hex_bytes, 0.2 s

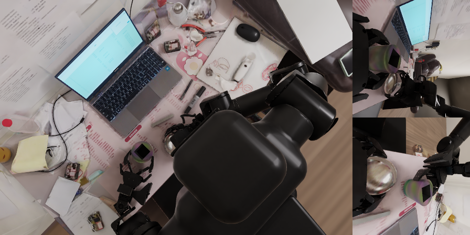R -15 1208 21, -57 71 -42, -60 0 80, 94. L -137 1163 -9, 31 14 94, 95 0 -32, 83. Camera 1217, 0 99 11, 100 0 0

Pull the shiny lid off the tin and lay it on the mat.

7D57FD82B800800800387800800800800800800512
